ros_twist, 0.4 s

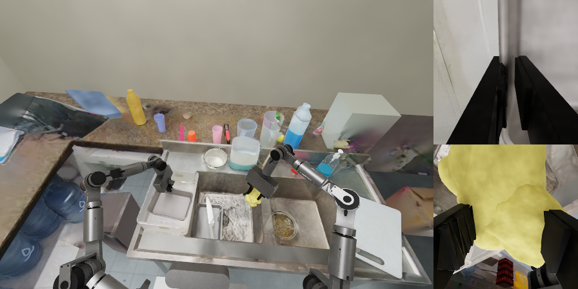R 428 -210 238, -14 18 -97, -68 -73 -4, 47. L 538 280 52, 1 -14 -99, -99 12 -3, 9. Camera -64 -42 1123, 69 4 -73, 8 -100 2

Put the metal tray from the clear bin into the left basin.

right_twist: {linear: {x: 0.000, y: 0.000, z: 0.000}, angular: {x: 0.00, y: 0.00, z: 0.00}}
right_gripper: {position: 0.007}
left_twist: {linear: {x: -0.045, y: 0.006, z: 0.145}, angular: {x: 0.08, y: 0.36, z: 0.00}}
left_gripper: {position: 0.000}
